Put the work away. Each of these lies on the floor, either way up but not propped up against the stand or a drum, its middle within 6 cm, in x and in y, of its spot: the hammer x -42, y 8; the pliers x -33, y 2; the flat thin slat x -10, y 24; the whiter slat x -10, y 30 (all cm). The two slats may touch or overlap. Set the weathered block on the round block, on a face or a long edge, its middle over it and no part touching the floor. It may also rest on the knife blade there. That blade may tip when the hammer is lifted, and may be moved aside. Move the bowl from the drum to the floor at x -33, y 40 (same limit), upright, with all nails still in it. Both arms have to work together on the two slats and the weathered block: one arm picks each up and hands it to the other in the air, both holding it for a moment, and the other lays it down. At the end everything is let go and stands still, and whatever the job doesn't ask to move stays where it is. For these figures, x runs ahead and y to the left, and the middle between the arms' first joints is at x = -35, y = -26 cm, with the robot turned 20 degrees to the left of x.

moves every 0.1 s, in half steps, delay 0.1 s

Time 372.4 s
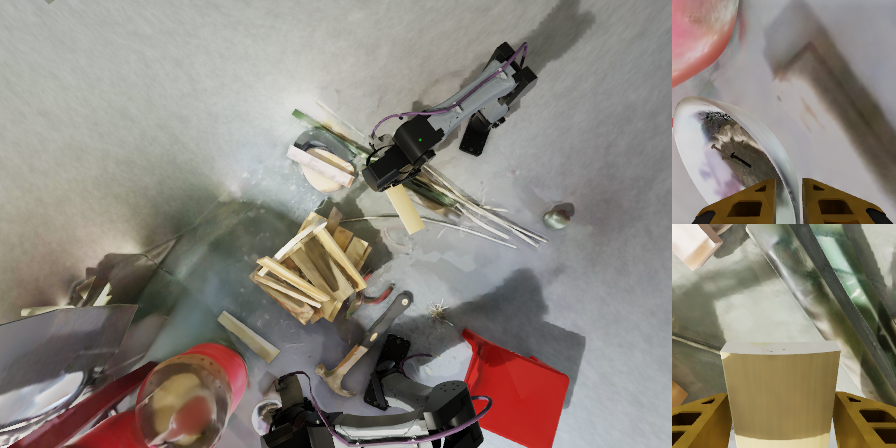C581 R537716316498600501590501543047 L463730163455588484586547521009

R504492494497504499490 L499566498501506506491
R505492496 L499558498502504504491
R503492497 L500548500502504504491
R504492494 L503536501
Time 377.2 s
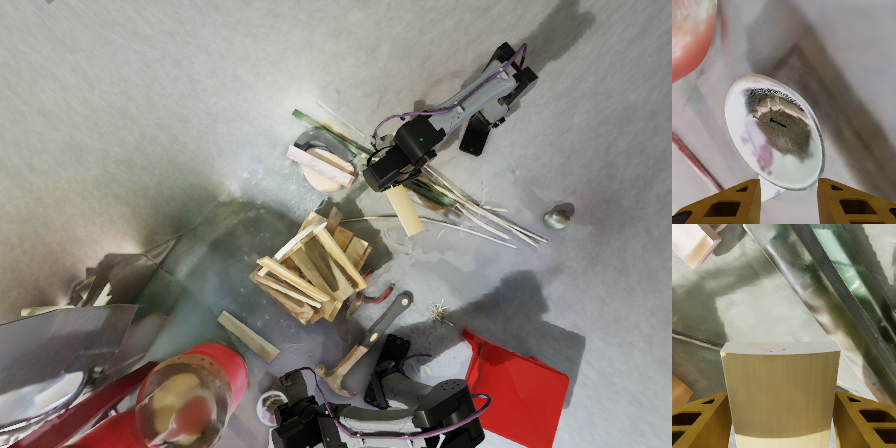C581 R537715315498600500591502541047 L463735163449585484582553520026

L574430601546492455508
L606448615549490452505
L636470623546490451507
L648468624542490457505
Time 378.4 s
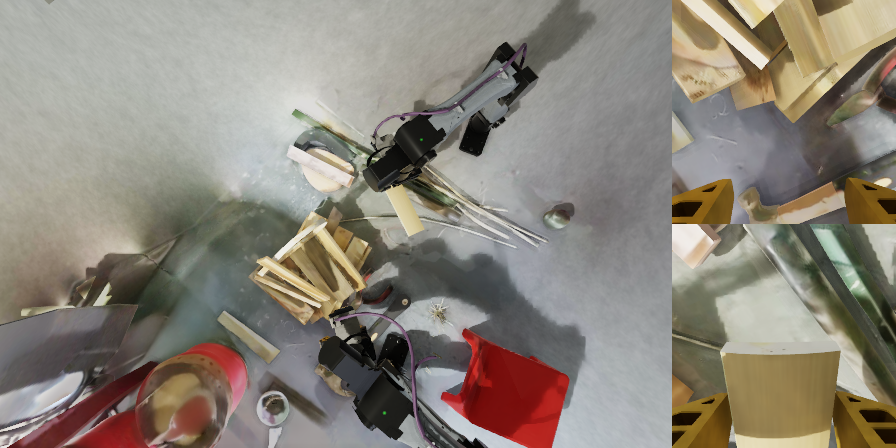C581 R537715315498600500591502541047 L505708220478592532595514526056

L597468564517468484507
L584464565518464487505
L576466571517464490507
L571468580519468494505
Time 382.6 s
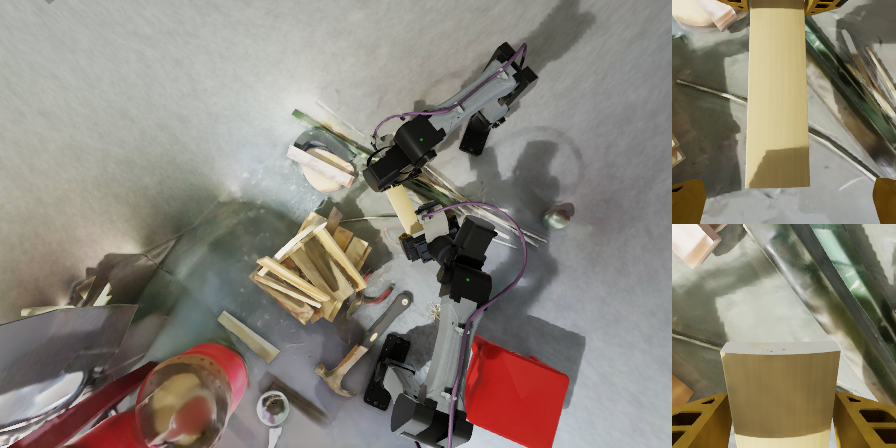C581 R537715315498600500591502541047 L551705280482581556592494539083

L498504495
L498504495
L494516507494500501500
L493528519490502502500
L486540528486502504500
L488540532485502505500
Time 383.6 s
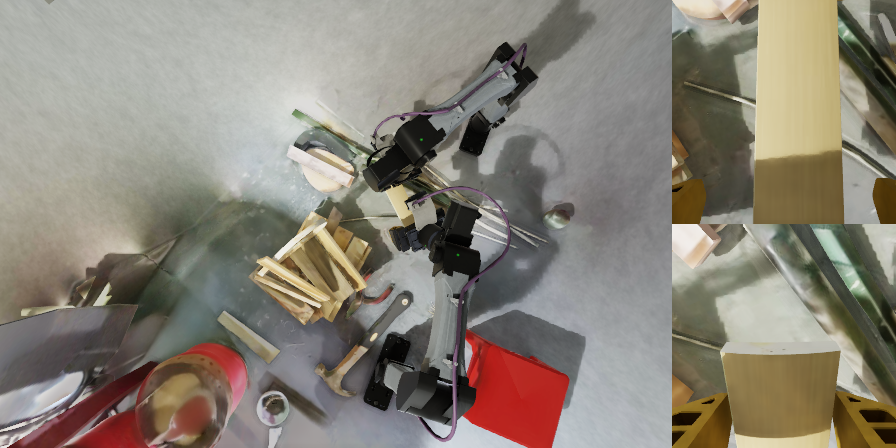C581 R537715315498600500591502541047 L546714285476586546591504540083

L503512512
L506502508
L506496504501502497460
L506494504501502497460
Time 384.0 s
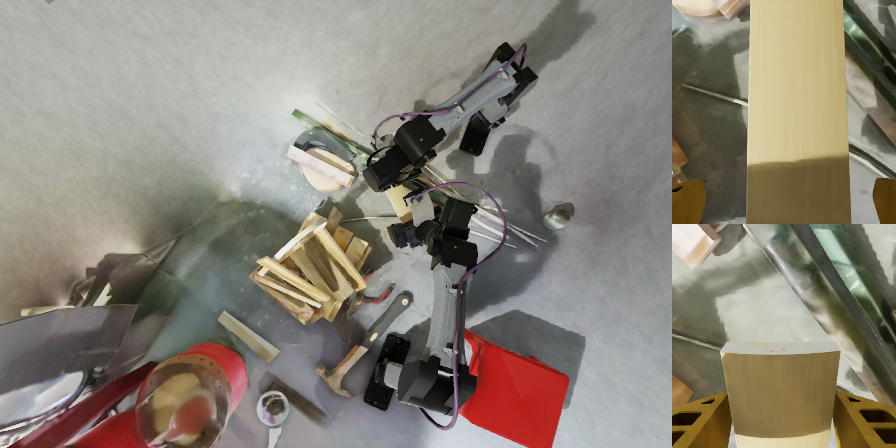C581 R537715315498600500591502541047 L545717287475586543592507539073

L506494504501502497460
L503494503501502497460
L503494503501502497460
L503494503501502497460
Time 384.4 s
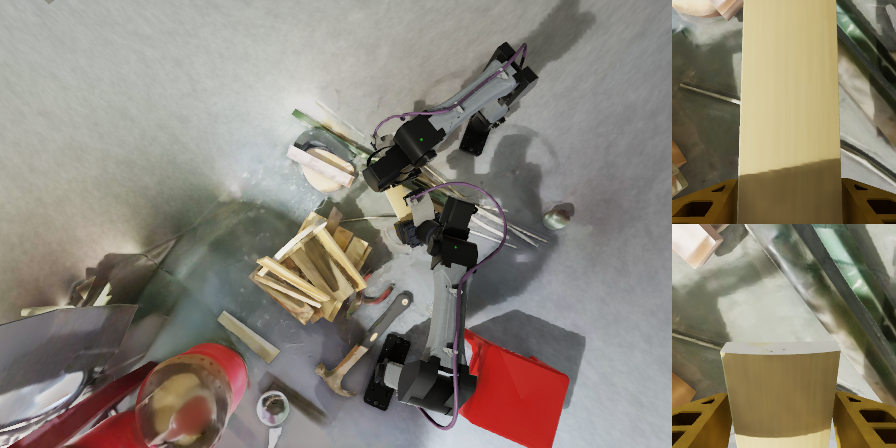C581 R537715315498600500592502540047 L546717287475587543592507539045

L505494502
L503494503
L503494503
L503494503
L503494503
L503494503
L503494503
L503494503
L503494503
L503494503
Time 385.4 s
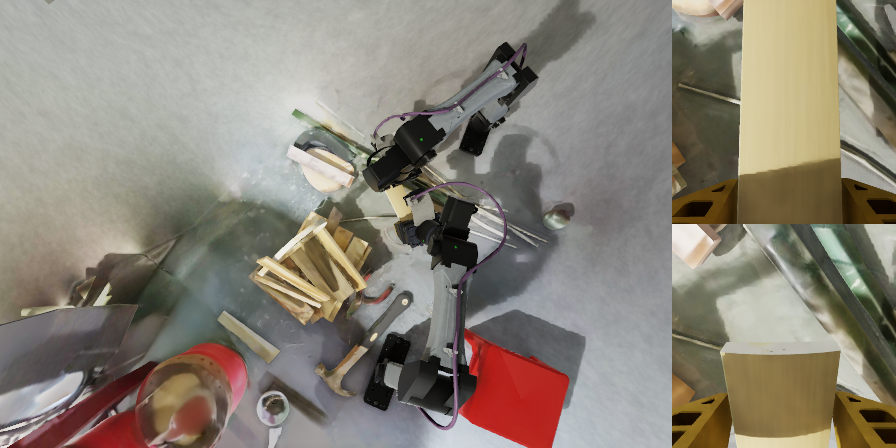C581 R537715315498600500592502540047 L546717287476587544592506539045

L501496502
L501496502
L501496502
L501496502
L501496502
L501496502
L501496502
L501496502
L501496502
L501496502
L501496502
L501496502
L501496502
L501496502
L501496502
R498500501498500501533
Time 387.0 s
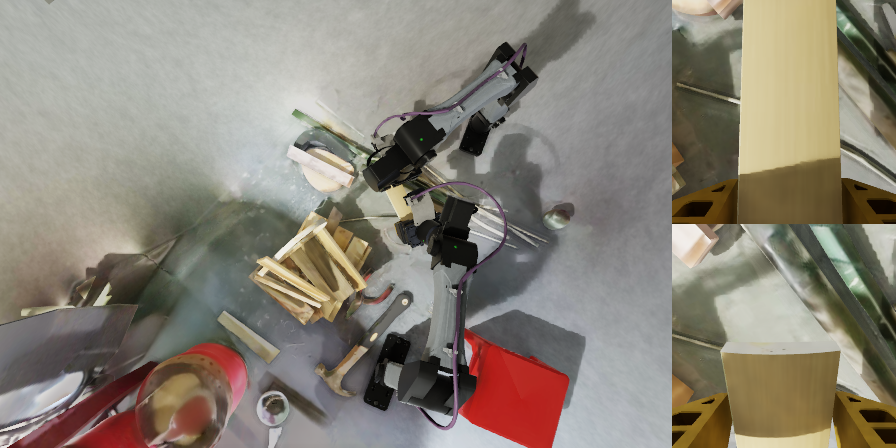C581 R537715315499600500592501540047 L546717287477587543592505539045

R498500501498500501533
R498500501500500500528
R498500501498508501500 L499504498
R498500501498510501500 L498508495
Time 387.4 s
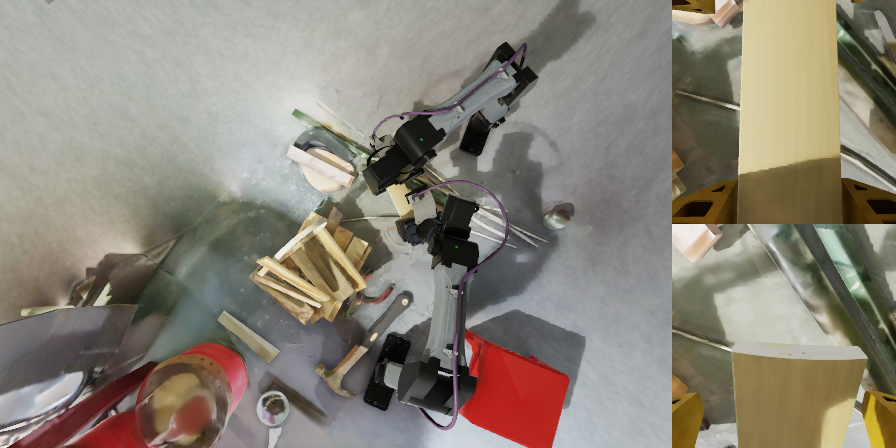C581 R537715315499600500589501545078 L546715288477586545593505537045

R498500501498512501500 L498508495
R491494519498514501500 L507508471
R482486539498514501500 L515510450
R472476565498514501500 L510498414503496501490
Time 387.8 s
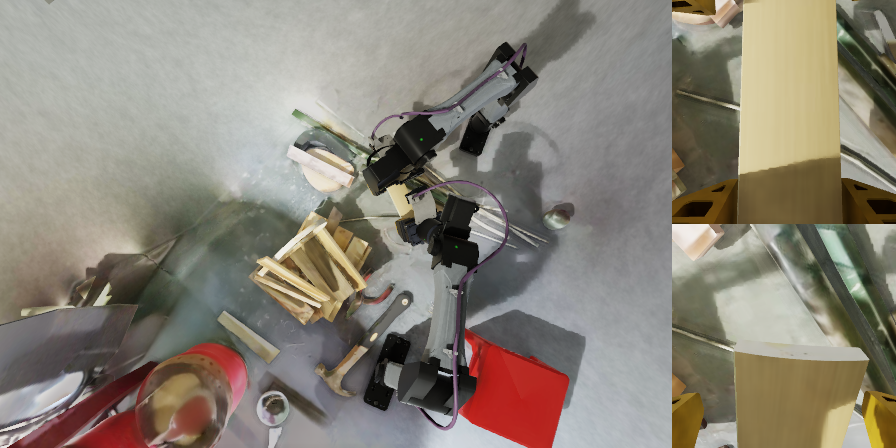C581 R537715316499600500588501547078 L546716286477587545593505537045

R464464586498516501500 L501482390506494504490
R466456590498514501500 L474458378514494507490
R471450581496512502500 L448444374518490510490
R482456563496510502500 L428446370516490512490
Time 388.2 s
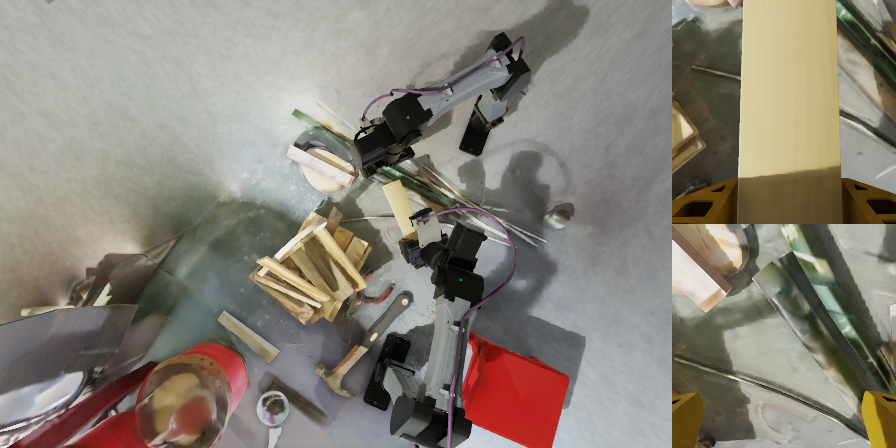C581 R531712327499600501589500545078 L546710273478583551593503536045

R490464551496510500500 L423452368514490516490
R499472531496510500500 L417466369509490516490
R501478517496512502500 L411474369504490518490
R503482507496512502500 L399486372499490518490
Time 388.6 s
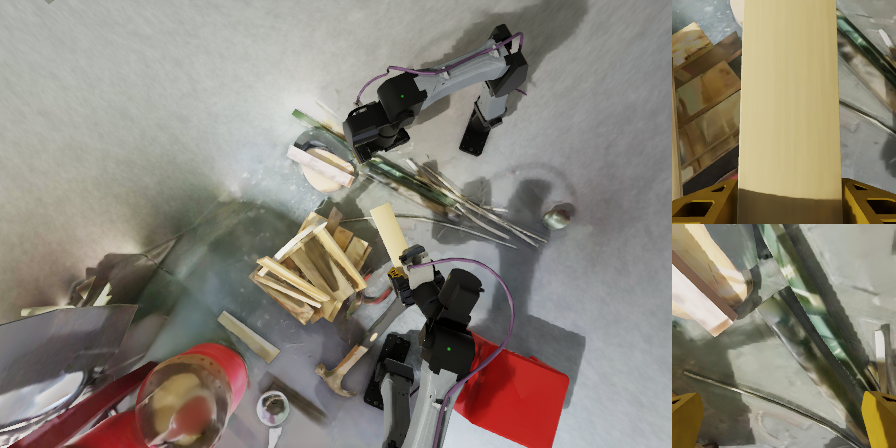C581 R528709334499600501589500546078 L536696255475573563592498539045

R502482505496514502500 L391494376497488517490
R502482505496514502500 L389508379491488515490
R500482504495516502500 L396516386488494512490
R500484504495516502500 L404528398484500507490
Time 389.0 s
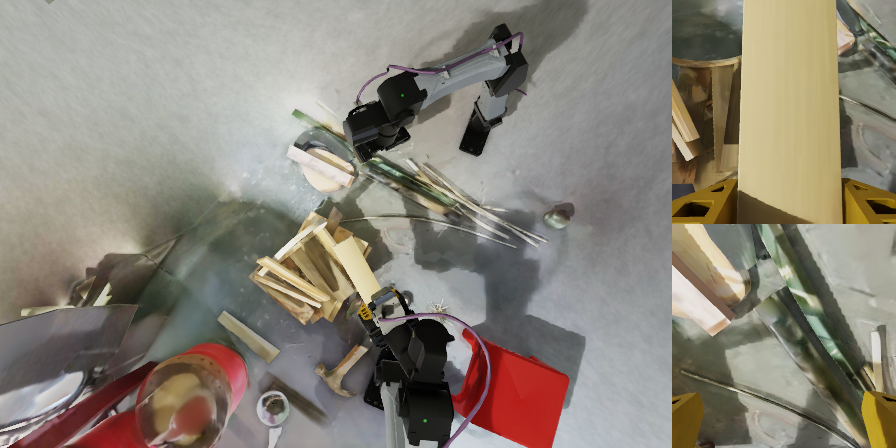C581 R528709335500600501588500547078 L516688236461565565585499552045

R500484504495516502500 L415530413486510502490
R500484504495516502500 L427536434486522498490
R500484504495516502500 L436534454493536494490
R500486504495516502500 L435534477500544491490
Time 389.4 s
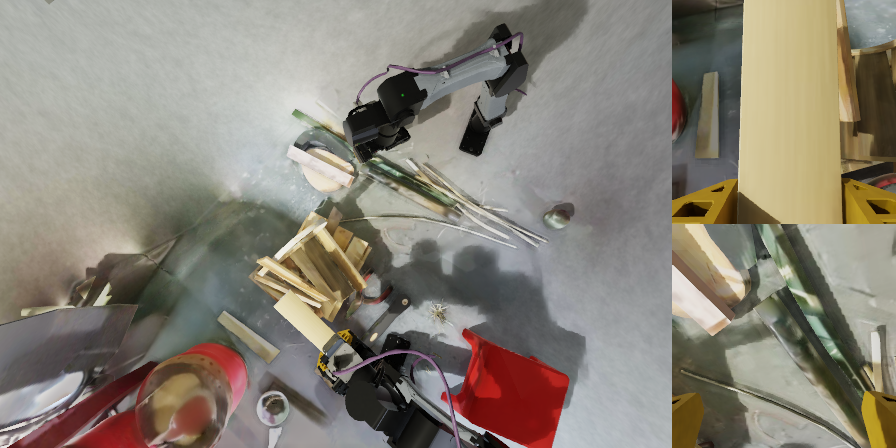C581 R528709335500600501588500547078 L491690210444568547569507572045

R500484504495516502500 L424526486508542494490
R500484504496516502500 L413524491511534500490
R500484504496518502500 L403524489511522504490
R500486504495518502500 L393542496507512506490
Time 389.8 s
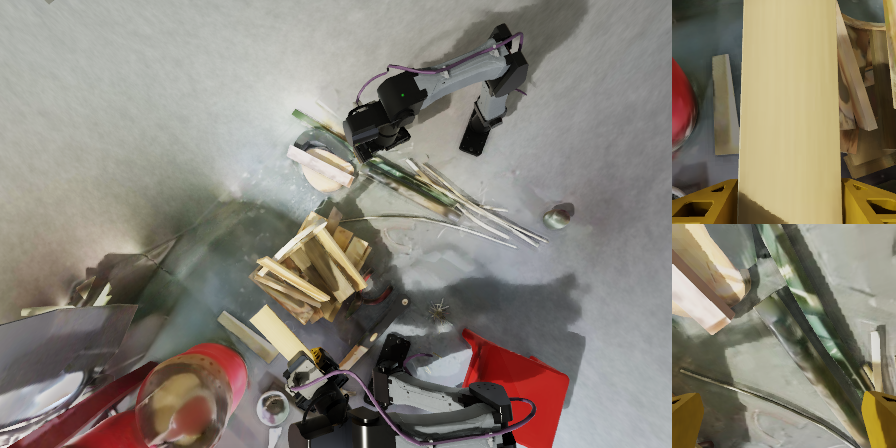C581 R528708335500600501588500548078 L478697204454573550575501567045

R500488504496518502500 L388560500504506505490
R500488504496518502500 L402582522501502502490
R501488506496518502500 L418614537498500495490
R500488504496518502500 L439634554496498486490
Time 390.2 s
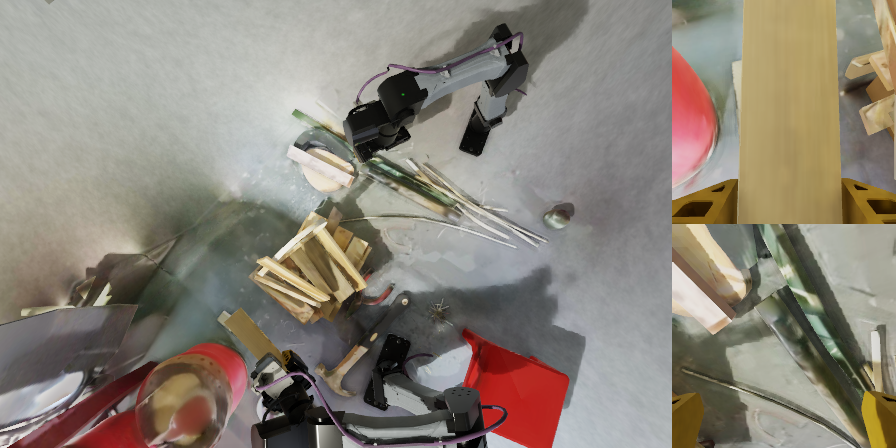C581 R528708335500600501588500548078 L461707203455574550576502565045

R500488504495518502500 L447638559495494485490
R500488504495518502500 L454630558494492487490
R500488504495518502500 L459622556495490489490
R500488504496518502500 L466606546497490493490
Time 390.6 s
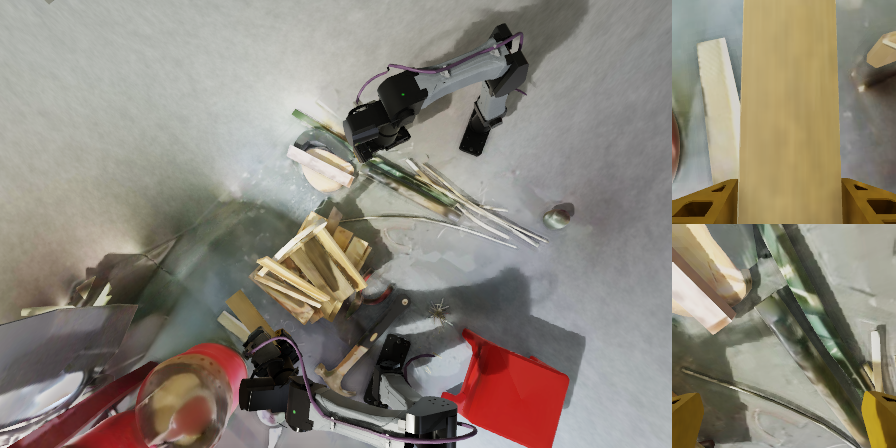C581 R528708335500600501588500548078 L454728211463581546577499564045

R500488504496518502500 L473592538499490494490
R500488504496516502500 L483574532502492495490
R500488504496516502500 L493566529502494495490
R500488504496516502500 L502562528504496494490
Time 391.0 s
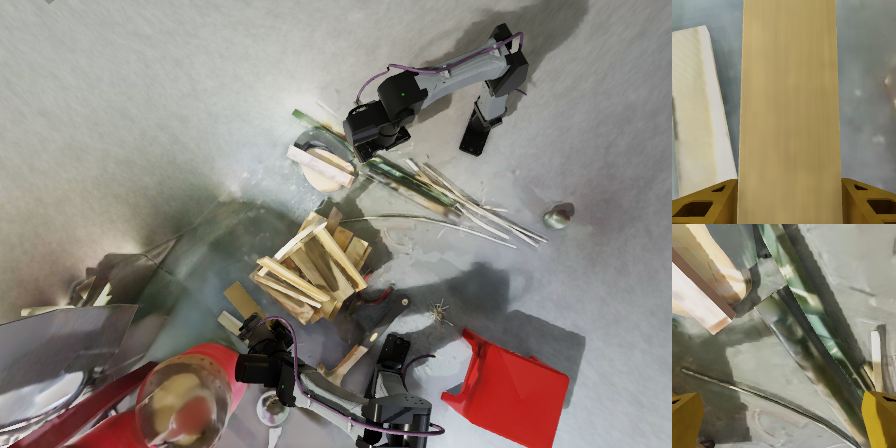C581 R528708335500600501588500547078 L448741216462583542575501566045

R500488504496516502500 L505564526503496492490
R500488504496516502500 L509562525503496492490
R500488504496516502500 L512560523503496492490
R500488504497514503500 L517548519505498491490
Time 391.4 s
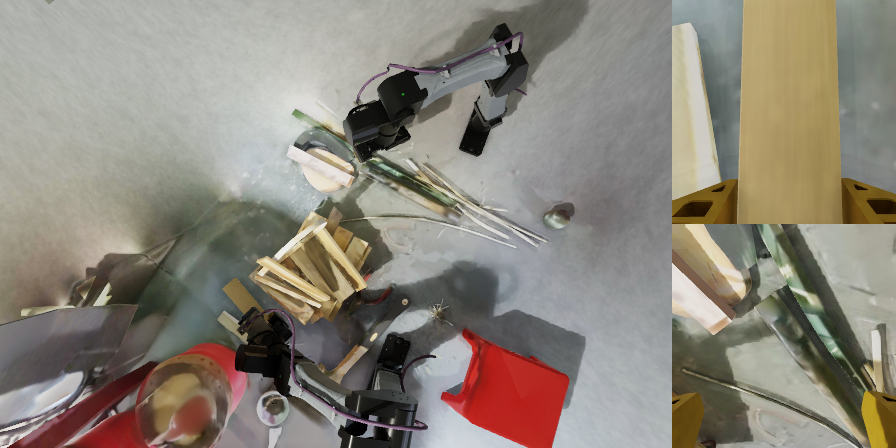C581 R528708335500600501589500546078 L446746219462583541575502566045

R500490504497510503500 L519536513505498491490
R501490502497506503500 L520530511504498489490
R501490502 L524528509504498489490
R503490501 L526530508503500488490
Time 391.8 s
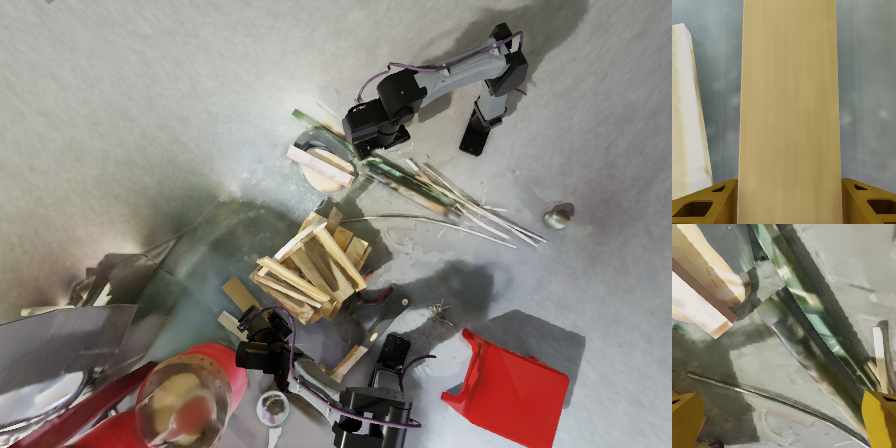C581 R528708335500600500591500542078 L445748220460582541574502567045

R503490501 L526530510503500488490
R503490501 L526530510503500488490
R501490502 L526530510503500488490
R501490502 L526530510503500488490
R501492502 L526530510503500488490
R501494502 L526526508502500490490
R502494499 L518518505503500492490
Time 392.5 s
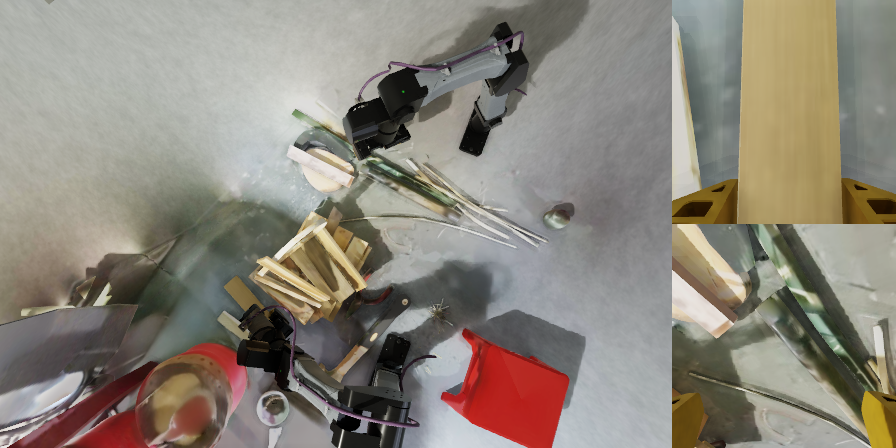C581 R528708335500600500591500542078 L447750220463583541574500567045

R500494500 L506506504
R501494502 L503504503
R500494500 L503504503
R500494500 L503504503
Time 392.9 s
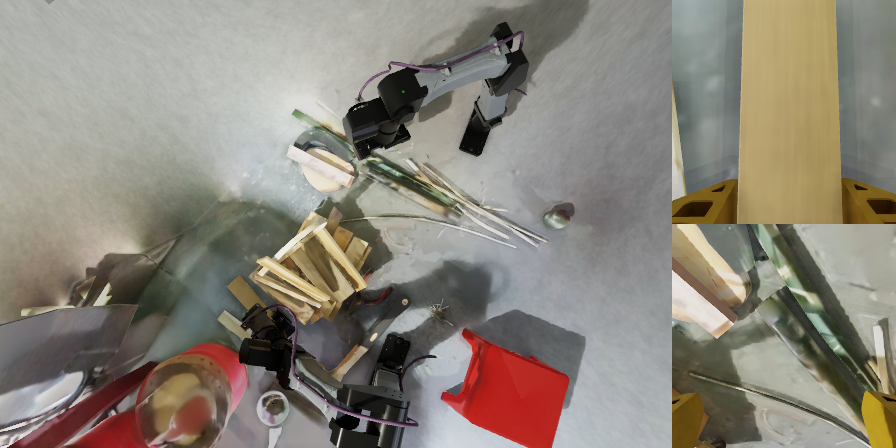C581 R528708335500600500591500542078 L448751220464584541574499567045

R500494500 L503504503
R500494500 L505504502
R500494500 L505504502
R500494500 L505504502
R500494500 L505504502
R500496500 L505504502
L505504502
